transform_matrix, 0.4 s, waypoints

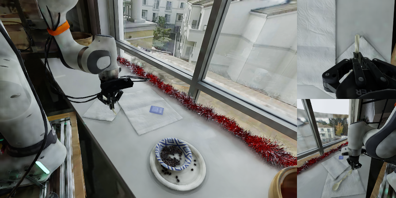R 291 172 64, 0 -6 -100, -99 -14 0, 9. Camera 179 -427 558, 38 71 -59, 90 -42 8
matrix: 0.136 -0.991 0.004 0.291 -0.989 -0.136 -0.063 0.172 0.063 0.004 -0.998 0.064; gripper: 0.009

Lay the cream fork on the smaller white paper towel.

matrix: 0.092 -0.996 0.009 0.263 -0.994 -0.092 -0.057 0.209 0.057 -0.003 -0.998 0.047; gripper: 0.000
